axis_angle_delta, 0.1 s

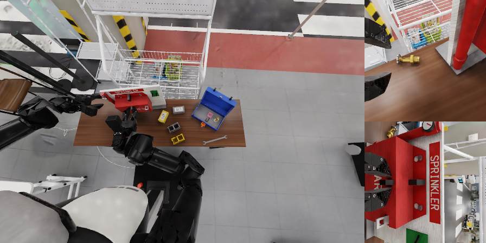R 480 51 221, 90 12 -42, 14 -99 0, 23. L 574 312 112, 48 -16 -86, -78 38 -50, 47. Camera 240 -253 854, 26 0 -97, 2 -100 0

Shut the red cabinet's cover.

right position: -0.8 -0.2 0.3; rotation: -0.18 0.14 -0.97 0.4; gripper: 2.4
left position: 0.0 0.0 0.0; rotation: -0.91 0.23 0.36 0.1; gripper: 4.7
